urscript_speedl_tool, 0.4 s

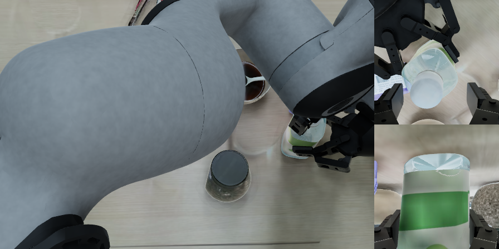R 219 835 285, -89 42 18, -21 -4 -98, 56. L 214 734 287, -1 100 -1, -72 -1 -70, 60. Camera 893, 0 94 34, 100 0 0

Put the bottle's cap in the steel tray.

speedl(in_tool([0.000, 0.000, 0.001, 0.00, 0.00, 0.00]), a=5) # right
rq_move(208) # right
speedl(in_tool([-0.002, 0.000, 0.001, 0.00, 0.00, 0.00]), a=5) # left
rq_move(75) # left
